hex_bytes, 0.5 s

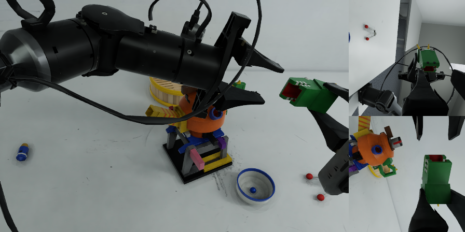R 224 224 284, -38 2 93, 26 -96 13, 36. L 126 196 289, 96 29 5, 28 -95 12, 46. Camera 515, 1 67 74, 100 -1 0

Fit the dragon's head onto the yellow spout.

7F88017FF800800800C14800800800800800800885
